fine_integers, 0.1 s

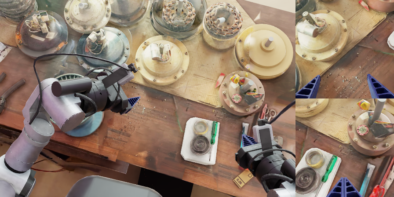R 388 -290 164, 64 37 -67, 45 -89 -6, 3. L 455 54 183, 52 -51 -68, -73 -68 -5, 66. Camera 108 -70 1223, 30 7 -95, 22 -98 0
38756,-29027,16418,-26076,-5802,-11240,274,45495,5438,18287,24207,-10876,10821,6611

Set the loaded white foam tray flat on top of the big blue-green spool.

38086,-28491,15179,-25891,-6111,-10774,300,44180,2847,17184,23516,-12158,10197,6574
